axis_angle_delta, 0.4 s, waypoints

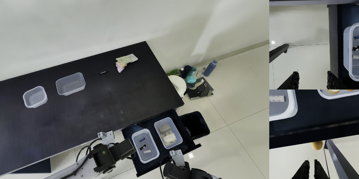R 96 -187 -9, 30 10 -95, 18 -98 -5, 9. L 168 111 82, 29 5 -96, 29 -96 4, 35. Camera 77 14 832, 49 -2 -87, -3 -100 1

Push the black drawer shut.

right position: -2.9 5.0 -1.5; rotation: 0.05 -0.87 0.49 8.3; gripper: 0.0
left position: -2.7 5.6 1.5; rotation: 0.19 0.88 -0.44 6.1; gripper: 3.6
